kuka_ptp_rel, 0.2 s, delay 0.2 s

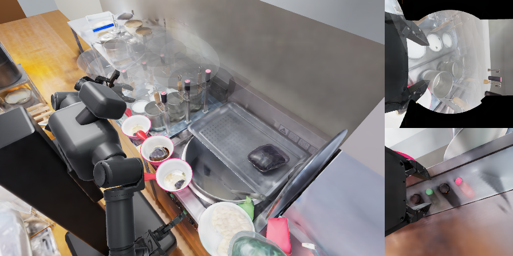R joints 34 -42 43 -83 -149 -6 77, 179 -308 -86, 100 0 -1, -1 33 -94, 79. L joints 22 23 44 -134 2 54 -64, 373 429 144, 75 -32 -57, -40 -92 -1, 108. Camera -37 -647 1078, 42 51 -76, 77 -64 0

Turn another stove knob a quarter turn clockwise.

R: PTP_REL {A1 0.19, A2 1.44, A3 0.38, A4 -1.40, A5 2.30, A6 -6.21, A7 -1.17}
R: GRIP(80.3)
